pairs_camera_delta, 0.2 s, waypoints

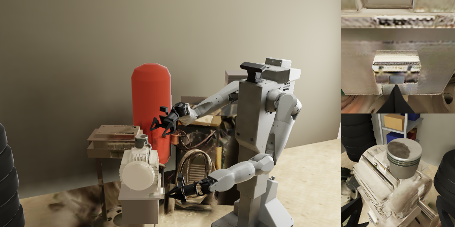R -69 97 1614, -61 57 -56, -77 -22 60, 89. L -13 435 1599, -97 24 8, 0 -34 94, 0. Base. Camera 2038, 0 -94 -34

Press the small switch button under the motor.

R: position x=-12 y=-3 z=+0 rotation rx=-0.1 ry=+0.7 rz=+0.3 grip=+1 | L: position x=-3 y=+0 z=+0 rotation rx=+0.0 ry=+0.0 rz=-0.1 | base forward=+0 left=+0 turn_left=+0.0
